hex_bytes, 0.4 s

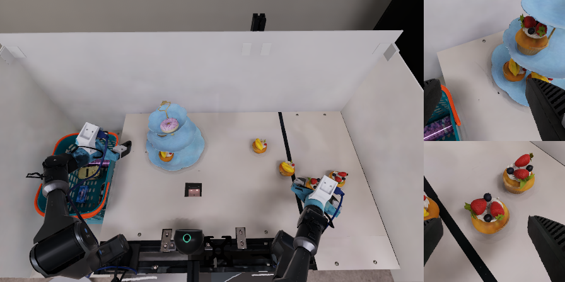R 392 829 293, 44 64 62, 82 0 -58, 93. L -349 734 451, 34 56 76, 91 0 -41, 92. Camera 935, 0 85 52, 100 -1 0

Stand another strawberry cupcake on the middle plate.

8008008008008008000107FF81E8027F58097F8048
